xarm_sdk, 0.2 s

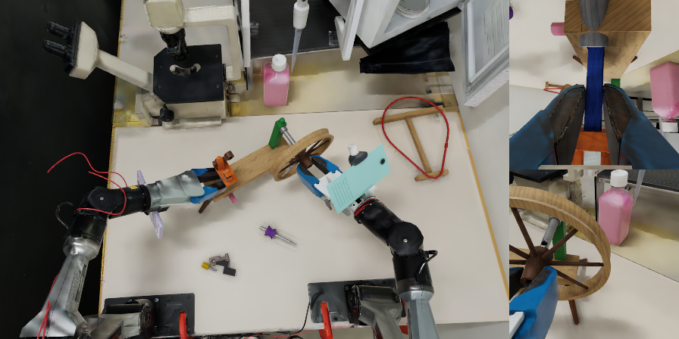R 320 -164 187, 78 46 -43, 50 -86 -1, 23. L 308 50 157, 30 -71 -64, 91 42 -4, 16. Camera 46 -24 984, 32 -1 -95, -7 -100 -1
right.set_servo_cartesian([320.4, -163.7, 187.3, -178.5, -64.6, 28.8])
right.set_gripper_position(138)
left.set_servo_cartesian([307.8, 49.7, 157.4, -176.0, 50.3, 118.0])
left.set_gripper_position(95)

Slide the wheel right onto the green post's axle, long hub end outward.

right.set_servo_cartesian([328.3, -160.0, 194.0, -177.7, -65.0, 28.4])
right.set_gripper_position(0)
left.set_servo_cartesian([307.8, 49.4, 157.8, -175.5, 50.2, 118.1])
left.set_gripper_position(0)
